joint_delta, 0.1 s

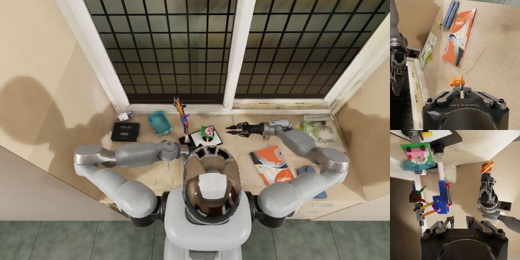R joints -1 33 -68 74 -95 -23 73, 461 -133 259, -2 100 -4, -99 -1 14, 24. L joints -1 -34 74 -118 9 3 12, 375 -54 164, 24 -80 -55, -46 40 -79, 7. Camera -151 26 1309, 50 2 -86, 0 -100 -2

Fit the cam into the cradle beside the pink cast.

R498500503501499502500499 L532549495492552474435493
